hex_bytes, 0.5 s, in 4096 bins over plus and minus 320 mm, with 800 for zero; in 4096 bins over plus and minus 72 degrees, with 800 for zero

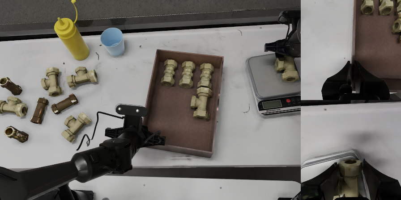R 339 780 435, 10 96 24, 99 -9 -8, 46. L -109 771 207, 9 87 49, 98 0 -19, 4. Camera 845, -10 93 36, 99 11 0

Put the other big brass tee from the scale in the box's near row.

7B97857077E37DE863FE6800800800800800800FFF
